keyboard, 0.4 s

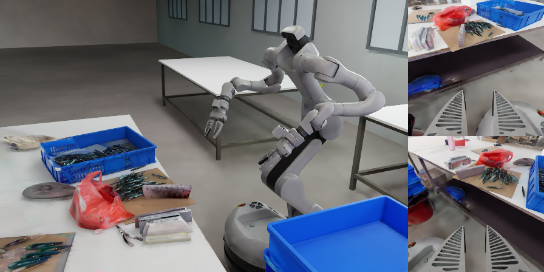R 37 745 2044, -34 67 -66, -89 0 46, 44. L 284 762 1668, -70 71 3, 5 0 100, 61. Base. Camera 895, 0 34 94, 100 0 0

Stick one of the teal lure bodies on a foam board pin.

B 20 -3 0.2
